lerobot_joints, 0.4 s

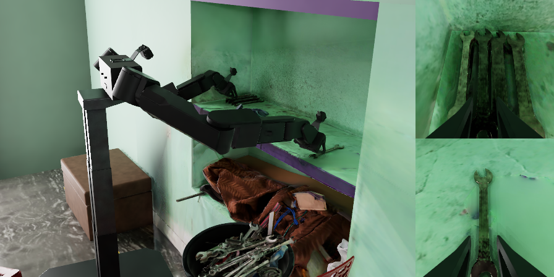R joints -63 56 65 -62 -75 13 37, 618 -430 23, 71 21 -67, 29 -96 0, 32. L joints 44 -26 -17 78 25 17 -67, 635 342 33, 74 12 -66, 15 -99 0, 29. Camera -327 -1708 626, 35 87 -34, 93 -37 0
{"right_j1.pos": -63.5, "right_j2.pos": 55.9, "right_j3.pos": 64.9, "right_j4.pos": -62.0, "right_j5.pos": -74.8, "right_j6.pos": 13.2, "right_j7.pos": 37.1, "right_grip.pos": 32, "left_j1.pos": 43.7, "left_j2.pos": -25.5, "left_j3.pos": -17.1, "left_j4.pos": 77.5, "left_j5.pos": 25.1, "left_j6.pos": 17.4, "left_j7.pos": -67.3, "left_grip.pos": 29}

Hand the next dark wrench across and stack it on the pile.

{"right_j1.pos": -64.0, "right_j2.pos": 56.3, "right_j3.pos": 64.5, "right_j4.pos": -62.7, "right_j5.pos": -75.1, "right_j6.pos": 12.9, "right_j7.pos": 38.4, "right_grip.pos": 34, "left_j1.pos": 43.2, "left_j2.pos": -25.4, "left_j3.pos": -17.2, "left_j4.pos": 77.1, "left_j5.pos": 25.2, "left_j6.pos": 17.3, "left_j7.pos": -66.6, "left_grip.pos": 29}
